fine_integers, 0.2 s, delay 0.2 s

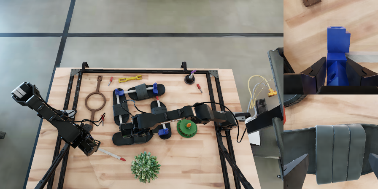R -60 28 71, 10 11 -99, 18 -98 -9, 75. L -121 310 74, 1 3 -100, -36 -93 -3, 22. Camera -294 14 1054, 43 0 -90, 1 -100 0
-6045,2845,7101,-30212,-2646,-1708,7457,-12100,31038,7426,-30589,5729,3,2191

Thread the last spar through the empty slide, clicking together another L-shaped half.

-7921,-2207,9439,-30578,-2415,-4073,4620,-12123,31174,10613,-30153,-1571,319,0
